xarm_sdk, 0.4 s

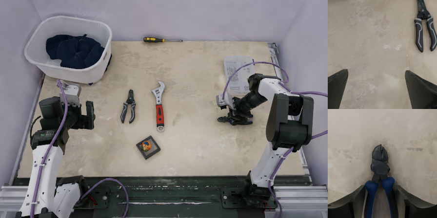R 322 -288 24, -2 50 -87, 100 2 -1, 46. L 273 311 148, 80 -12 -59, -15 -99 0, 87. Camera -162 15 962, 49 -1 -87, -1 -100 1
right.set_servo_cartesian([322.1, -287.8, 24.1, -179.4, -29.8, 90.9])
right.set_gripper_position(440)
left.set_servo_cartesian([273.2, 310.7, 147.8, 179.9, -54.0, -8.8])
left.set_gripper_position(843)

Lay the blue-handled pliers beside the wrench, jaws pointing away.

right.set_servo_cartesian([332.8, -274.3, 92.5, -179.4, -29.4, 81.9])
right.set_gripper_position(6)
left.set_servo_cartesian([273.3, 310.4, 147.8, 179.9, -54.0, -8.8])
left.set_gripper_position(848)
